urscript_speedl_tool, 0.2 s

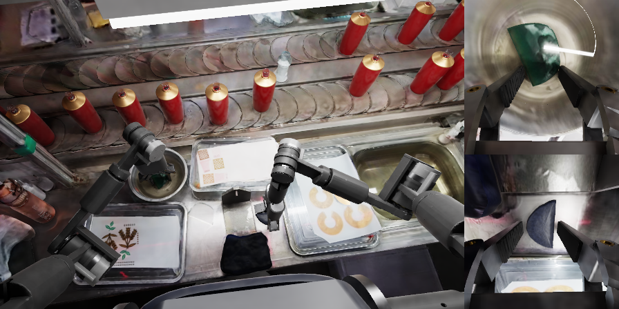R 123 1004 257, 0 100 -6, -13 6 99, 56. L -254 1005 395, 0 100 0, 96 0 29, 55. Camera 1171, 0 90 44, 100 0 0

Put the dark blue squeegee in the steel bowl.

speedl(in_tool([0.000, 0.000, 0.000, 0.00, 0.00, 0.00]), a=5) # right
rq_move(63) # right
speedl(in_tool([0.001, 0.002, 0.001, 0.00, 0.00, 0.00]), a=5) # left
rq_move(15) # left
